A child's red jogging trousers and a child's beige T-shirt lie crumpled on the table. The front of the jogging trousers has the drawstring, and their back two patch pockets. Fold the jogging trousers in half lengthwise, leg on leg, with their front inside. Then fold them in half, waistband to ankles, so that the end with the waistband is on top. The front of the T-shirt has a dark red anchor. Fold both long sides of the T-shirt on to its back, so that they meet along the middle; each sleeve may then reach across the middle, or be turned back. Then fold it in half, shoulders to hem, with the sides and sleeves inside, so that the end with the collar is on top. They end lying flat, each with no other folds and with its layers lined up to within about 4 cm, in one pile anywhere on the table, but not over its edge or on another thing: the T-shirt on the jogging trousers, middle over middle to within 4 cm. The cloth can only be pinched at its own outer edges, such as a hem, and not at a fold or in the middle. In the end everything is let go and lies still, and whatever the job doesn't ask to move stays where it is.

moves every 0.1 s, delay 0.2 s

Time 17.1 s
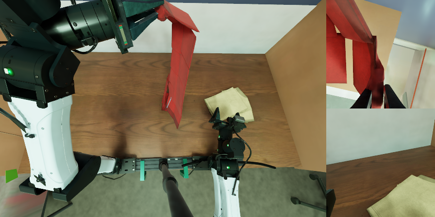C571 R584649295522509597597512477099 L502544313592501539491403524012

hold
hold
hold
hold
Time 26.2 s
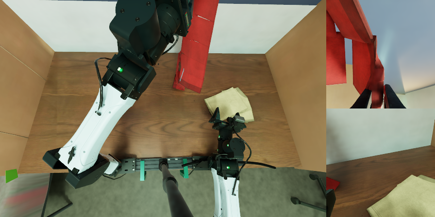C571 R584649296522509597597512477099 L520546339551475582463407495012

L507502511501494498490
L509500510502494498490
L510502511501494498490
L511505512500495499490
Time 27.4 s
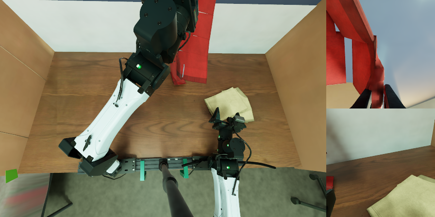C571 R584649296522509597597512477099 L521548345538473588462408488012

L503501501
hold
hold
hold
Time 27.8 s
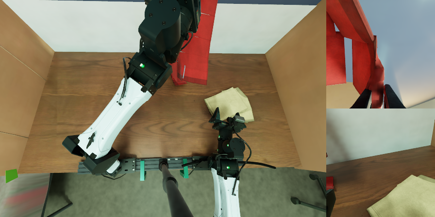C571 R584649296522509597597512477099 L523549345538473588462408489012

hold
hold
hold
hold
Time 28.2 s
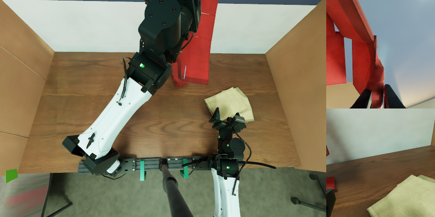C571 R584649296522509597597512477099 L523549345538473588462408488012

hold
hold
hold
hold
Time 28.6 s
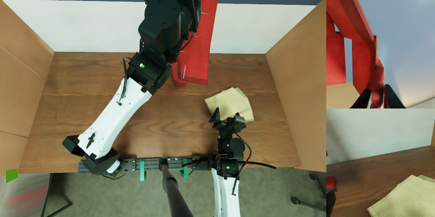C571 R584649296522509597597512477099 L523549345538473588462408488012

hold
hold
hold
hold
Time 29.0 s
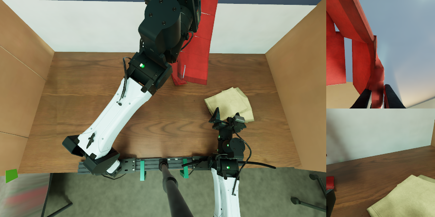C571 R584649296522509597597512477099 L523549345538473588462408488012

hold
hold
hold
hold
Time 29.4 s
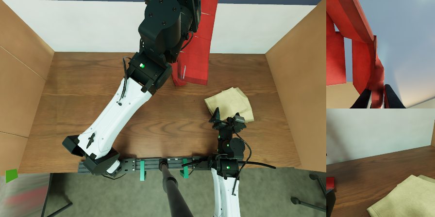C571 R584649296522509597597512477099 L523549345538473588462408488012

hold
hold
hold
hold
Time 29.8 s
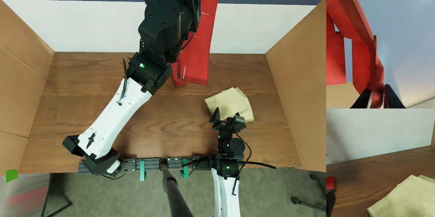C571 R584649296522509597597512477099 L523549345538473588462408488012

hold
hold
hold
hold
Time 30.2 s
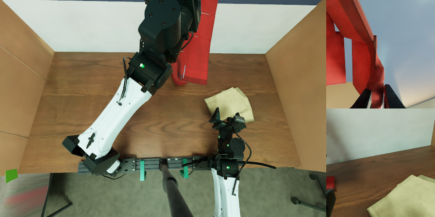C571 R584649296522509597597512477099 L523549345538473588462408488012

hold
hold
hold
hold
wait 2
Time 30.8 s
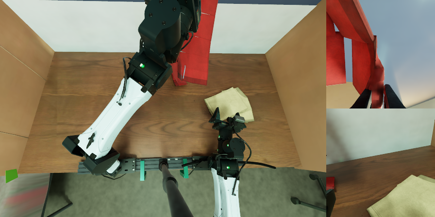C571 R584649296522509597597512477099 L523549345538473588462408488012

hold
L496502496499501500490
L492504492498501501490
L486508485496502503490
L480509478494502505490
L474508471494503505490
L471509467494504505490
L469516468494504506490
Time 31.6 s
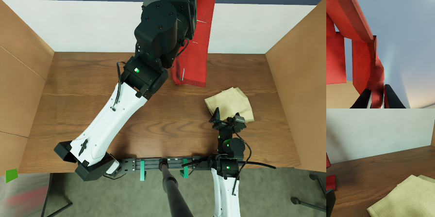C571 R584649296522509597597512477099 L521553341540481589467406495012

L470522471493503506490
L477522478494503506490
L479524479493503506490
L477528478492503507490
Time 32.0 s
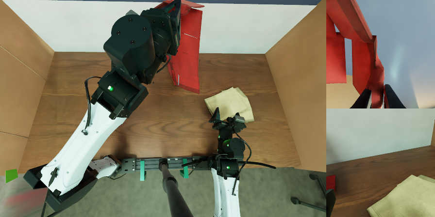C571 R584649296522509597597512477099 L511556331543489589473404502012

L480525481493502506490
L478522478494502506490
L477526477493503507490
L479526481494502506490
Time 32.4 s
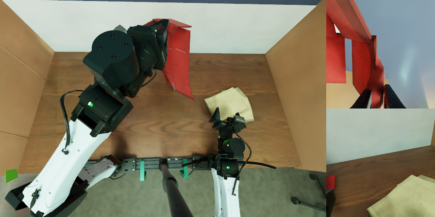C571 R584649296522509597597512477099 L505562323546499589479403510012

L479525479494503506490
L478530478492503507490
L481528481493503507490
L482529481494503507490
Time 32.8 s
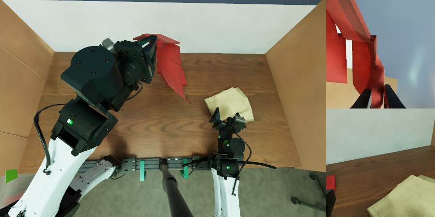C571 R584649296522509597597512477099 L497568316547508588486403517012

L482535481492504509490
L480540481491504511490
L481539482491505511490
L482541481491506512490
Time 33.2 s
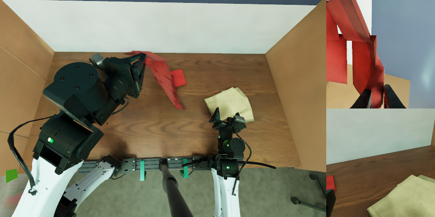C571 R584649296522509597597512477099 L490576309547519586494403525012

L482543481491506513490
L489532488494506509490
L489532488494506509490
L487538486492506510490
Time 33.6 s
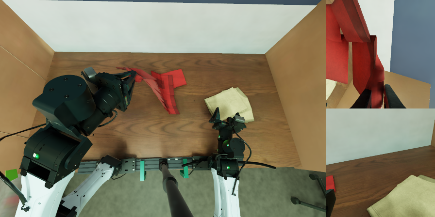C571 R584649296522509597597512477099 L482586302546532582506406534012

L483546482490506512490
L489532487494505508490
L489532487494506509490
L486538485492506510490
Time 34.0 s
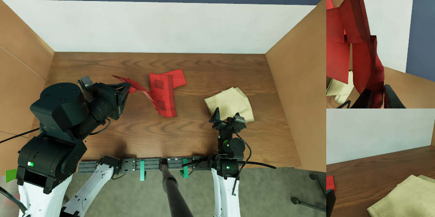C571 R584649296522509597597512477099 L477595297545543578516410540012

L482545482490506512490
L490533487493506508490
L490532489494507508490
L486537487493506509490
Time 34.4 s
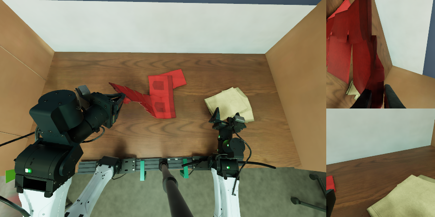C571 R584649296522509597597512477099 L471604292542553573526415547012

L481545485491506511490
L489534490494506507490
L489534492496508506490
L486539490497508506490
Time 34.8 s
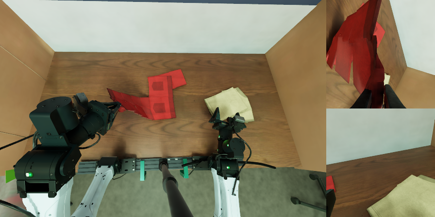C571 R584649296522509597597512477099 L465612288539562569535421551012

L482546488496509507490
L490535490497509505490
L491534492498510505490
L488538492498510505490
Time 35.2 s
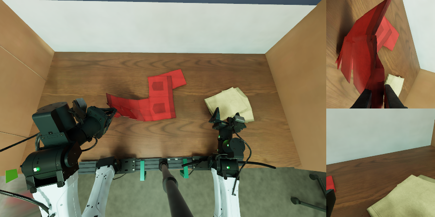C571 R584649296522509597597512477099 L459622285536567565542426553012

L483546491496509506490
L490535493498509504490
L490535493498509504490
L487539492497509504490
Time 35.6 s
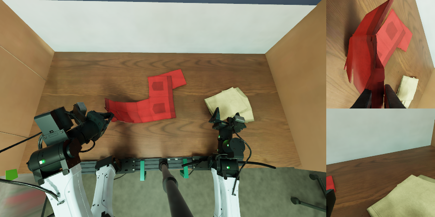C571 R584649296522509597597512477099 L453632284534571562551431552012

L483547491495508504490
L489537493496508503490
L489536493497508503490
L486538493498508504490
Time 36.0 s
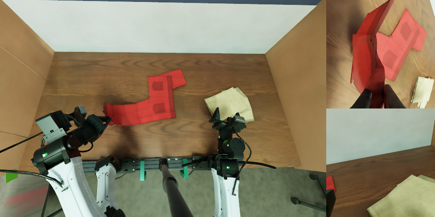C571 R584649296522509597597512477099 L447642282533575558558436551012

L482545493497507504490
L488536494498507503490
L487535493498508502490
L483538493498508502490
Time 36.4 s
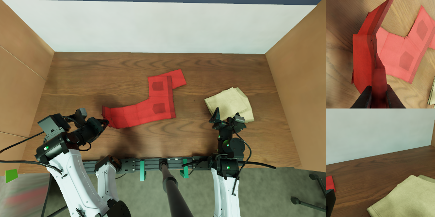C571 R584649296522509597597512477099 L442652281531578554564441549012

L480544493498509501490
L489535493498508500490
L490534493499509500490
L486535493499509501490
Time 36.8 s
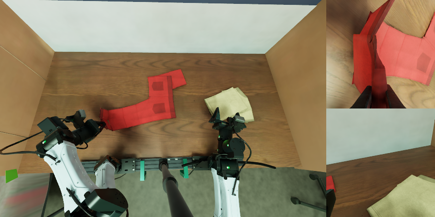C571 R584649296522509597597512477099 L434663281532581549569445546012

L483541492498508500490
L490534491497507499490
L493529491498506500490
L494526491498505500490
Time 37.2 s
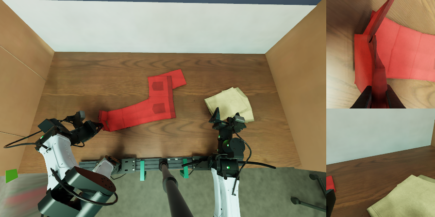C571 R584649296522509597597512477099 L427672281534582546574447541012

L495526491498504499490
L498524490497504498490
L500521491498503498490
L501519491498502498490
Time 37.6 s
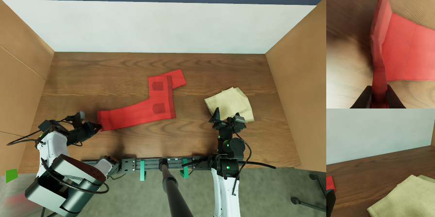C571 R584649296522509597597512477099 L423678281534583544578449536012

L501516491498501497490
L503516491498501496490
L502515492498500497490
L501514493
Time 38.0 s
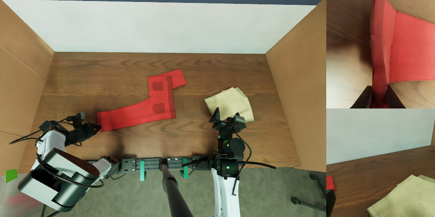C571 R584649296522509597597512477099 L421682280534584542580451534012

L503512493498500497490
L505510492498499496490
L505508493499499497490
L505506494499499497490
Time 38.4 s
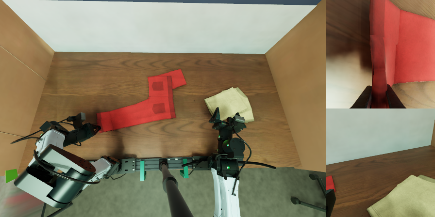C571 R584649296522509597597512477099 L420684280534585541581451533012

L505506494499499497490
L506506493499498496490
L506506494499498496490
L506504496499499497490
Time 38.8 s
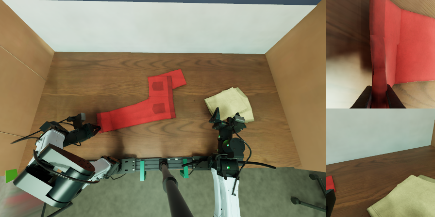C571 R584649296522509597597512477099 L419684280534585541581451533012

L504502499
L502501500
hold
hold
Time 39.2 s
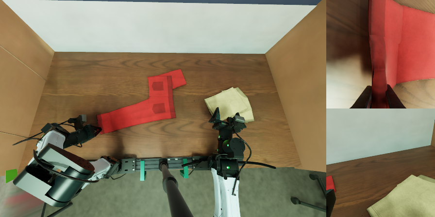C571 R584649296522509597597512477099 L420686278536584540580450534012

hold
hold
hold
hold
L500500500500500500522
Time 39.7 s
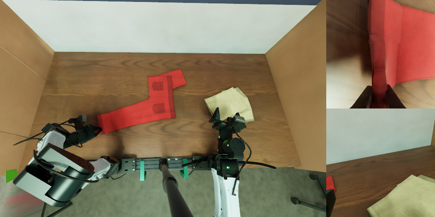C571 R584649296522509597597512477099 L421686278536584540579450534012

L500500500500500500522
L500500500500500500517
hold
hold
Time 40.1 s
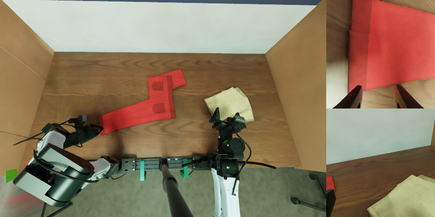C571 R584649296522509597597512477099 L421686278536584540579449534032

hold
hold
hold
hold
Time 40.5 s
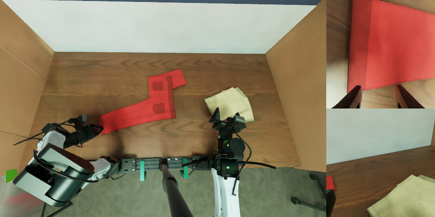C571 R584649296522509597597512477099 L421686278536584540579449534033

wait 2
R494503502495499500493 L499485496501500500500
R489507503490497500493 L497471492502501501500
R487506503488497500500 L492462493505501503500
R487500503489498500493 L496458505514504510500
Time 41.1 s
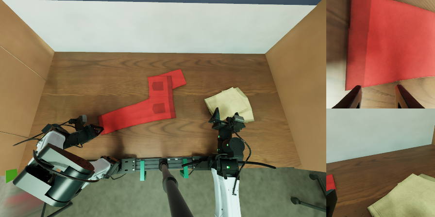C571 R583651296520513597597511478095 L422685276539584539577447536033

R486498503488498500493 L509460511520507512500
R491498503490500500500 L515469511518507510500
R491497503490500501493 L525473510517507506505
R489498504489500501493 L532474510517508504505
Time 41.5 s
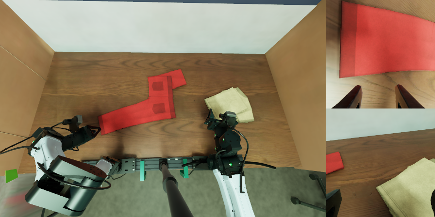C571 R576656297514530594598506484087 L423674276534581548581449529033

R490497504491500501500 L528476509516507504500
R489497505491500501493 L529473510517507504500
R487498505489499501493 L533472510518507503500
R488497505491499501500 L529476509515506502500
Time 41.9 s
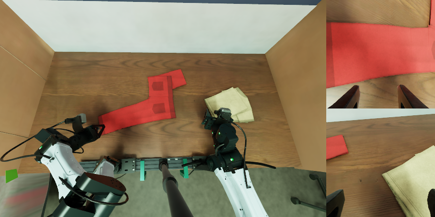C571 R572659298510544589599504487079 L430666279532574559586451515037

R487497505491499501493 L530474509516505502505
R485498506489499501493 L532473509517505502505
R487497506491499501500 L529477507514504500500
R486498507491499502493 L530475507514504499500
